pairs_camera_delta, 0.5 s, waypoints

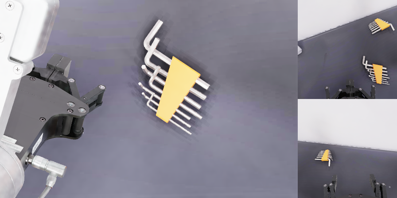R 254 -73 563, -11 -71 70, 98 -18 -2, 70. L -78 -25 634, 26 -53 80, 93 35 -8, 0. Camera 718, -6 -15 -99

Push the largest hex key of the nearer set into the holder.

L: position x=+60 y=+31 z=+20 rotation rx=-21.2 ry=-9.4 rz=+10.6
